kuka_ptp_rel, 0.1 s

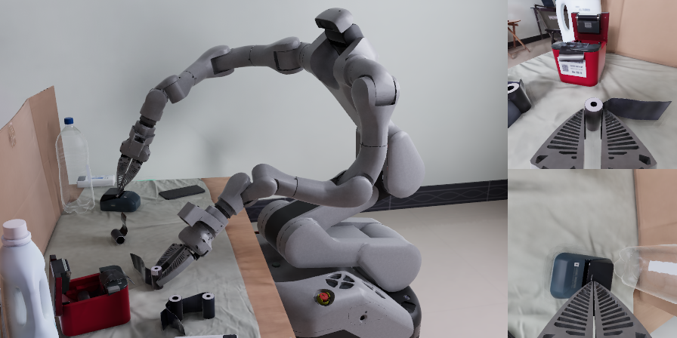R joints 27 -65 -90 -106 17 -58 37, 623 -353 74, 42 -8 -90, 84 -34 42, 0. L joints 50 3 10 -108 -23 47 36, 650 228 29, 81 20 -54, 25 -97 1, 28. Base. Camera 980 1594 840, -38 -86 -34, -91 41 0

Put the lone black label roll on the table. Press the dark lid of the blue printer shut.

R: PTP_REL {A1 -0.28, A2 0.10, A3 0.00, A4 0.14, A5 0.00, A6 0.08, A7 -0.33}
L: GRIP(0.0)
